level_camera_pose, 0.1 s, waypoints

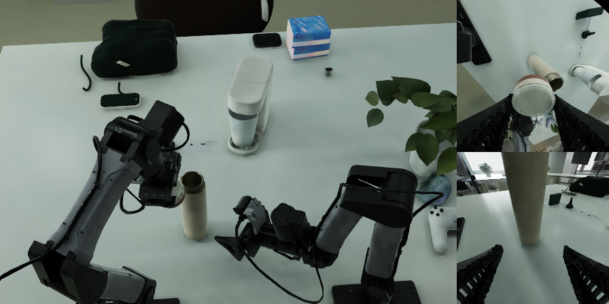R 4 1046 694, -84 29 46, 48 1 88, 94. L -121 854 653, 17 95 27, 9 -29 95, 64. Camera 1123, 0 75 67, 100 0 0
R501762423416529546548501588094 L470713413517595527509471595064

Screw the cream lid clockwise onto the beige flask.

R495758424415516550551501586094 L470714413517595527510472595057
